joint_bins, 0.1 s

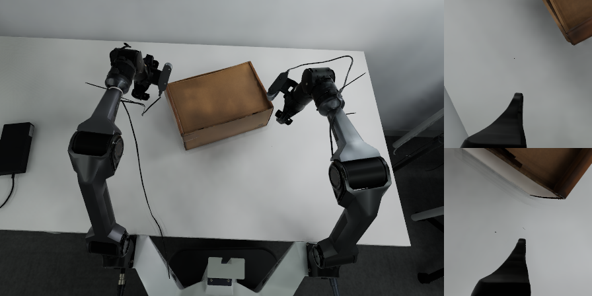R joints 12 108 -96 6 67 -47, 429 -196 142, 21 9 -97, 82 -56 12, 79. L joints -7 120 -111 1 61 99, 519 267 130, 37 1 -93, -90 23 -36, 82. Camera -48 8 882, 41 0 -91, 4 -100 2

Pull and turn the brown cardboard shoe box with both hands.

130 130 126 127 128 127 203 127 129 126 127 131 128 208
